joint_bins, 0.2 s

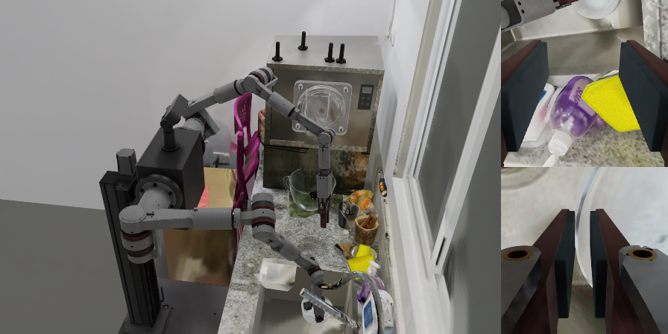R joints 1 99 -66 -60 -26 -27 20, 646 -172 101, 8 23 -97, -18 96 21, 8. L joints 147 -106 -104 -54 -13 -56 -3, 633 -27 469, 10 -30 -95, 21 94 -28, 38. Torso joints 601. Base. Head 3 41. Camera 571 -1389 1631, -13 81 -56, 99 16 0

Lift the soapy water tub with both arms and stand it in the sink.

114 139 112 137 140 141 122 0 128 128 128 128 128 128 128 129 128 128 128 128 128 128
